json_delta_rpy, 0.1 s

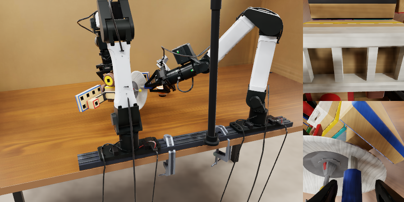R 244 96 132, 42 78 -46, 39 -61 -69, 41. L 289 230 146, -15 -14 -98, -73 -65 21, 63. Camera -722 420 517, 87 -30 -40, -33 -95 -1

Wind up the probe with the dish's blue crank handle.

{"right": {"position": {"x": 0.6, "y": 0.8, "z": 1.2}, "rotation": {"roll": 0.6, "pitch": -0.1, "yaw": -0.3}, "grip": 0.00}, "left": {"grip": 0.24}}
